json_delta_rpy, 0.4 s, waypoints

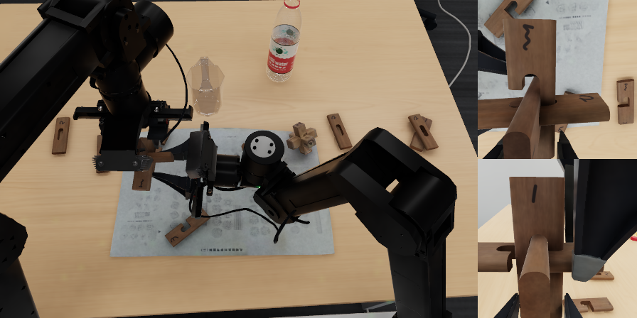R 291 114 130, 8 99 6, 99 -9 13, 28. L 312 124 177, -7 -6 -100, 10 99 -7, 28. Camera -1 4 704, 46 -5 -88, -5 -100 3

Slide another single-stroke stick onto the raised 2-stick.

{"right": {"position": {"x": -2.1, "y": 0.6, "z": -1.8}, "rotation": {"roll": 0.5, "pitch": 0.2, "yaw": 0.3}, "grip": 0.00}, "left": {"position": {"x": 10.9, "y": -2.0, "z": -0.1}, "rotation": {"roll": -0.3, "pitch": 0.1, "yaw": 0.3}, "grip": 0.01}}
